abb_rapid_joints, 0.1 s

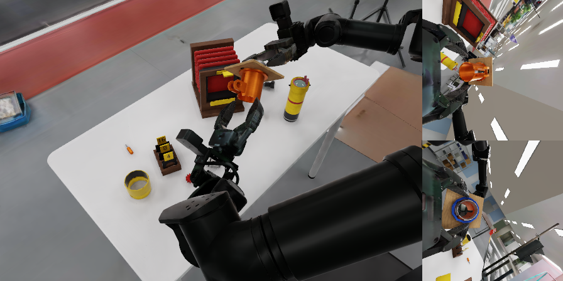R joints -40 -32 40 -74 -61 24 71, 463 -7 290, -9 99 11, 84 13 -52, 79. L joints 126 131 74 -88 113 -35 -60, 430 49 245, 32 -88 34, -78 -4 62, 85. Camera 73 535 789, 45 -44 -77, -70 -71 0
T_ROB_R: MoveAbsJ [-39.6,-32.0,40.2,-74.2,-60.6,24.3,71.4], vmax, fine, tool0;
T_ROB_R: g_MoveTo 78.6;
T_ROB_L: MoveAbsJ [126.0,130.7,74.4,-87.6,113.4,-35.0,-60.1], vmax, fine, tool0;
T_ROB_L: g_MoveTo 84.8;

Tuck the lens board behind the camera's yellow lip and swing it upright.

T_ROB_R: g_MoveTo 37.4;
T_ROB_L: MoveAbsJ [125.5,131.4,74.6,-88.0,113.2,-34.9,-59.3], vmax, fine, tool0;
T_ROB_L: g_MoveTo 84.4;
